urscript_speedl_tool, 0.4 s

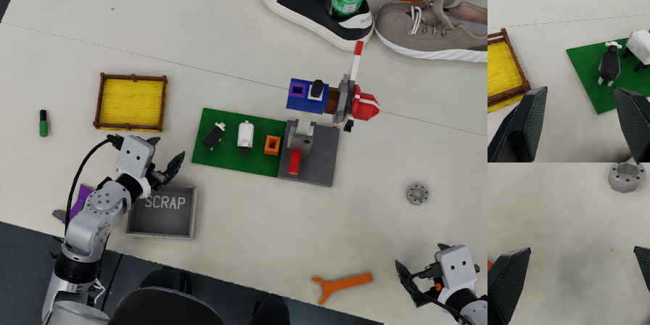R 311 909 104, -30 62 72, 94 5 35, 82. L -137 877 294, 51 42 75, 85 -9 -52, 52. Camera 947, 0 96 29, 100 0 0

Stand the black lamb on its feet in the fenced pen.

speedl(in_tool([0.000, 0.000, 0.000, 0.00, 0.00, 0.00]), a=5) # right
rq_move(0) # right
speedl(in_tool([0.015, 0.051, 0.042, -0.06, -0.10, 0.12]), a=5) # left
rq_move(94) # left
